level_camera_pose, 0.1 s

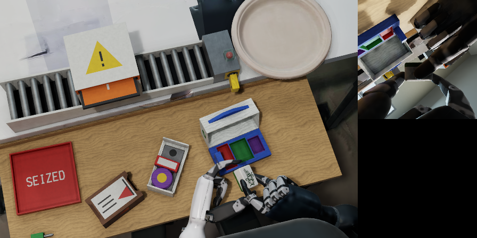R 137 1080 236, -68 22 70, -67 -57 -47, 32, tips -13 83 178, -16 134 189, -23 86 125, -40 84 125, -57 84 117. L 131 1083 240, 89 -26 37, -41 -12 91, 60, tips 21 85 170, 21 163 175, 26 105 118, 46 107 114, 62 108 107. Camera 1121, 0 95 32, 100 0 0
R534770309432522570433443453032t500500500i500500500m500500500r500500500l500500500 L533771310589474537459488591060t500500500i500500500m500500500r500500500l500500500

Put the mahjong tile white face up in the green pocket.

R534770309432522570433443453000 L529770308589474537459489591066
